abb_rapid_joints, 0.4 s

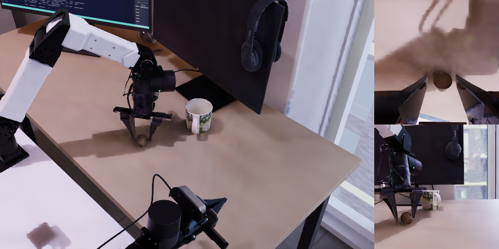R joints -31 125 93 -64 13 -62, 303 -232 19, -23 -12 -96, 52 -85 -2, 47. Camera -254 -951 862, 54 52 -66, 69 -72 -1
MoveAbsJ [-31.1,125.2,93.1,-64.4,13.2,-62.0], vmax, fine, tool0;
g_MoveTo 46.5;

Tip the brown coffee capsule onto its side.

MoveAbsJ [-31.3,125.2,92.5,-63.6,13.2,-62.0], vmax, fine, tool0;
g_MoveTo 16.3;
